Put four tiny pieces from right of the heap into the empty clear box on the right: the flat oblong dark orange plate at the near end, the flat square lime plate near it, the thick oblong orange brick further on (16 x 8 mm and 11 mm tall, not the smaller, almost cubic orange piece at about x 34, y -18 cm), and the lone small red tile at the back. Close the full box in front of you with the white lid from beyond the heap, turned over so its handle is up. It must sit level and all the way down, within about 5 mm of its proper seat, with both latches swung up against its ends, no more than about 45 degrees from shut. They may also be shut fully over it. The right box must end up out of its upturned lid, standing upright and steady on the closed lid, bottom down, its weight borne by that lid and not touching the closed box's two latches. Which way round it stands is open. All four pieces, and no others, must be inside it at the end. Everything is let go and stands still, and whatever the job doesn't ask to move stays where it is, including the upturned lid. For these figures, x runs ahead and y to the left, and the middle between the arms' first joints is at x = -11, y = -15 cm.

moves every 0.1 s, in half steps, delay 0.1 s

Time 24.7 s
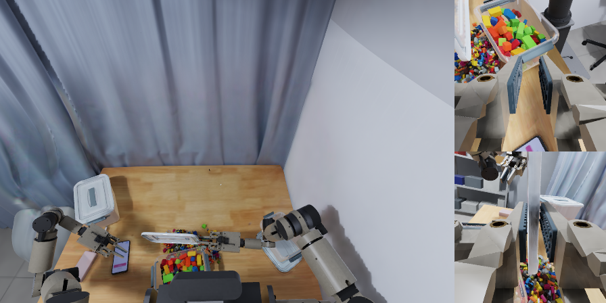C545 R467750357400504505504471596011e553684344 L387755342575561475469500405015e325740311

R523518470597474490490e511494506 L500524477497502488500
R524532471594472495490 L501510488498502493500
R525546466594468498490
R524554468582470501490 Le489490494
R522558471569472504490e512536517 Le488490493
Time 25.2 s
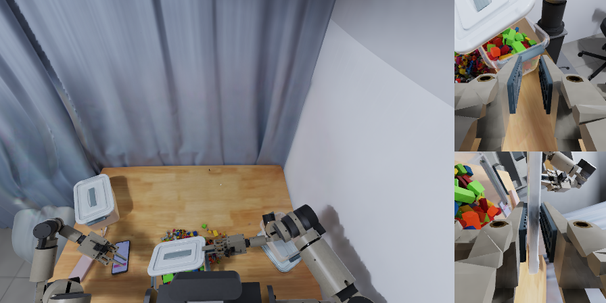C545 R473759348402514485483406530011e551686343 L387759337580553473468501405015e326747304

R514542481548482503490e521522518
R508520493526490502490
R504508495513494500490
hold
hold
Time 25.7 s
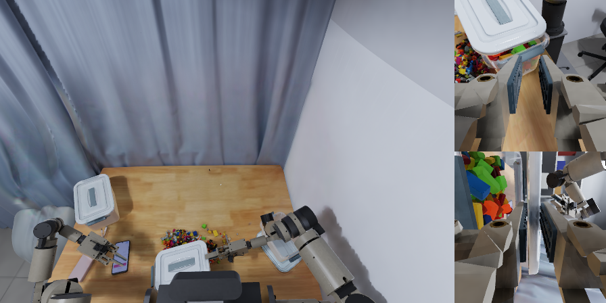C545 R476767345404518478482402496011e553692345 L387759337580553473468500405015e325746304

hold
hold
R496512499
R494524498499498502490
R492526497
R491524498e518526513
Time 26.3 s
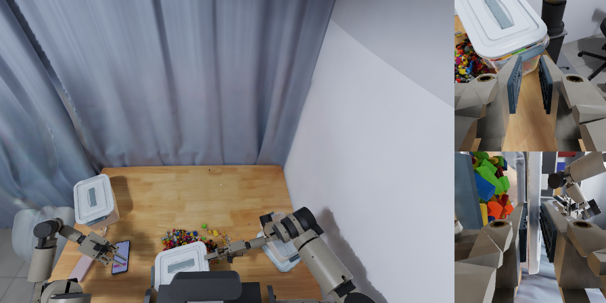C545 R475770344404517477483402495011e553695346 L387759337580553473468500405015e325745303

R490518497e519520514
R488512499
R492510497
R494508498
R496506499e513510510
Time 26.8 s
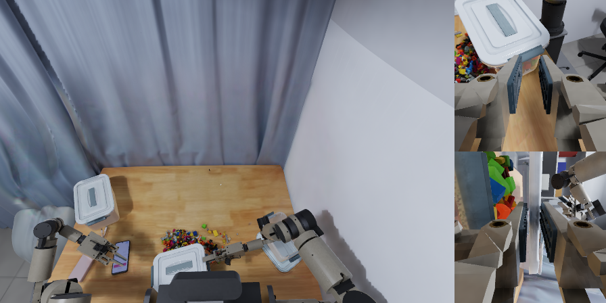C545 R473774344404517477483402496011e555699347 L387759337580553473468500405015e325745303

R498504499e517508510
R502500501
R506500502
R506500502
R506500502
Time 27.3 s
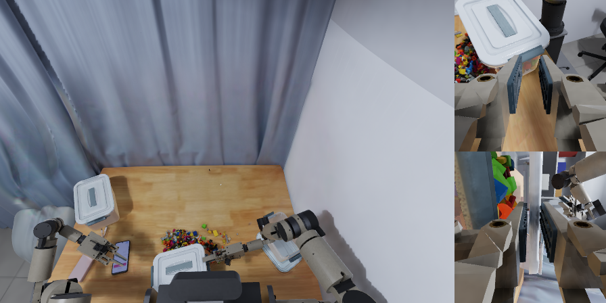C545 R473775344404517477483401496011e558700349 L387759337580553473467500405015e325745303

Re512504507
Re511504506
hold
hold
hold
